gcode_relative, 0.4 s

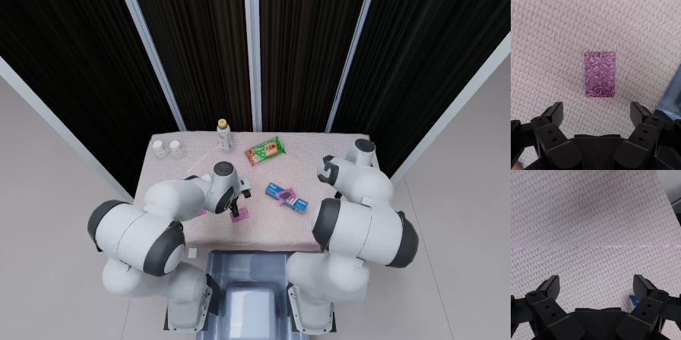R 397 -401 150, -1 0 -100, -85 53 1, 85. L 339 80 109, 1 0 -100, -94 -34 0, 77. Camera -160 -48 1256, 51 2 -86, 1 -100 -2

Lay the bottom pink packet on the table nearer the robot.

T1 G91 G1 X0.0 Y0.0 Z0.0 A0.0 B0.0 C0.0 S85.0
